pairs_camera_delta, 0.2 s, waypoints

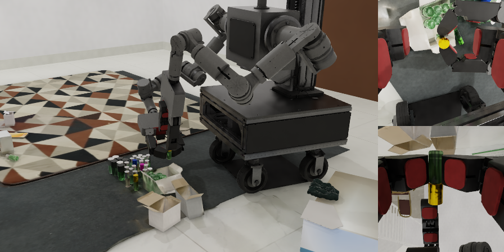R -78 129 1870, 32 62 -71, 94 -12 31, 2. L -93 48 1808, -12 77 62, -25 -63 73, 106. Camera 947, 0 -94 -34

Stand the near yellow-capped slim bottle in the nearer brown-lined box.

R: position x=+0 y=+0 z=+0 rotation rx=+0.0 ry=-0.2 rz=+0.3 grip=-2 | L: position x=+0 y=-2 z=+2 rotation rx=+0.2 ry=+0.0 rz=-0.1 grip=-1
